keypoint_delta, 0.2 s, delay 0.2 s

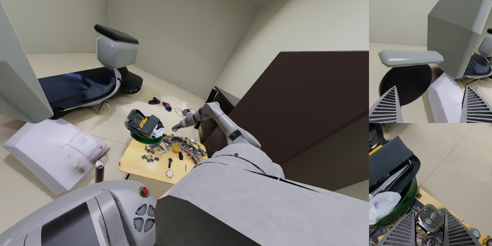R 164 530 717, -30 89 35, 78 1 63, 51. L -422 419 2, -67 34 66, 58 -32 75, 119. Base. Head -52 45. Camera 653, 24 51 82, 90 -43 0

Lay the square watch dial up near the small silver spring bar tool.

R550486424501503478482506485 L500500500497502497503499503
